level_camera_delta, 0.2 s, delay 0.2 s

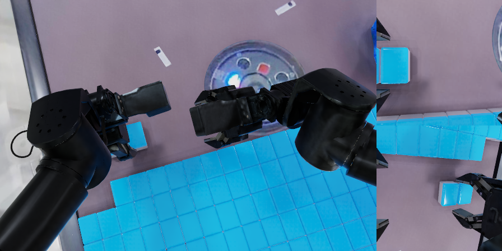R 36 848 306, -54 83 13, -24 -31 92, 66. L -126 888 289, 20 97 11, 27 5 -96, 65. Camera 925, 0 94 33, 100 0 0

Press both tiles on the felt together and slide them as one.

R424539500503497503459 L438486479522503476459
